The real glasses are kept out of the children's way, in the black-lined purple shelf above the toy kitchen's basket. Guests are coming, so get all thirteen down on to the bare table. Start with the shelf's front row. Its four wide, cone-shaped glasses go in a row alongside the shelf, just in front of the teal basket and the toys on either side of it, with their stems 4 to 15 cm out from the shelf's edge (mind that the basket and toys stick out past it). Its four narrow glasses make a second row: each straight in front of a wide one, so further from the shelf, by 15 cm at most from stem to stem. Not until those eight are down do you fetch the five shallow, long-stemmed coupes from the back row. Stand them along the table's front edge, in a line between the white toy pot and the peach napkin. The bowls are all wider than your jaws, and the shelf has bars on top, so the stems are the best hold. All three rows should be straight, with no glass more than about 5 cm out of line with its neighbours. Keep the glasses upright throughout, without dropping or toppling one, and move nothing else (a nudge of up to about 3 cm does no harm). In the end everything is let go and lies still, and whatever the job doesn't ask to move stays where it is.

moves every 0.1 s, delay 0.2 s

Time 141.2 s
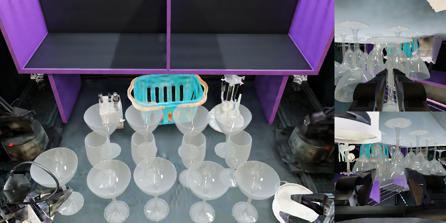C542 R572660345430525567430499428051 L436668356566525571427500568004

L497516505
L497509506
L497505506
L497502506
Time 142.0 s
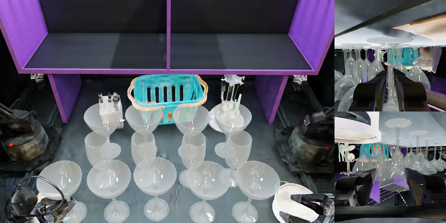C542 R572660345430525567430499428051 L436674356566525571427500568013

L497499504500498500519
L498499505500498500506
L498500504
L498500504
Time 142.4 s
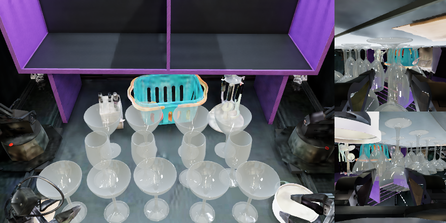C542 R572660345430525567430499428051 L436674356565526571426500567052

L499499503
L499499503
L500499502
hold
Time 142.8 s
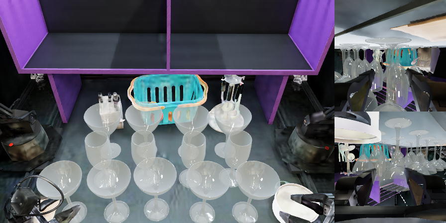C542 R572660345430525567430499428051 L436674357565525572426500567052

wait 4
L496496496
L491492491
L483482482
L476474471
L474470469
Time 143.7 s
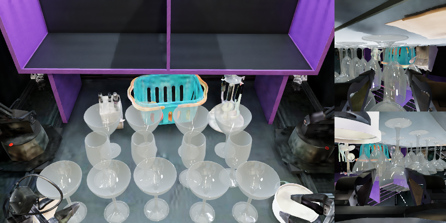C542 R572660345430525567430499428051 L434672356563524574424499565052

L476470470
L482475477
L486479481
L491487487
